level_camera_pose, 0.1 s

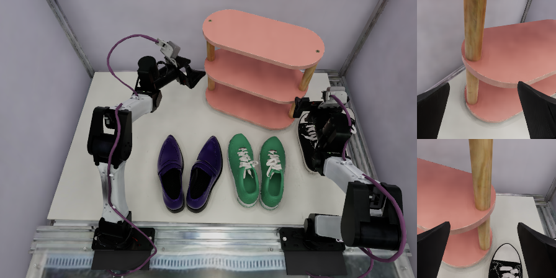R 328 716 572, -3 -5 100, 100 1 3, 89. L -66 727 737, 79 -4 62, 61 -12 -79, 89. Camera 947, -2 86 51, 100 2 0
R582679393497495600600501503089 L484682434579496562561488421089

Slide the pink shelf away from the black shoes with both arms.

R582677393497491600600500503089 L484678438580492559559497420089
